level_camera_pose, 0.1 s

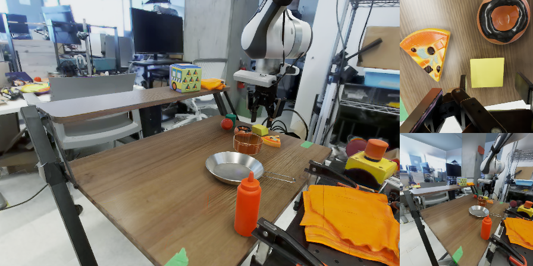R 227 254 749, 2 100 0, -63 1 77, 62. Camera 292, 2 38 93, 100 -6 0
R557564437502600500437501577062

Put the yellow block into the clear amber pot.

R557566437501600500436501577063
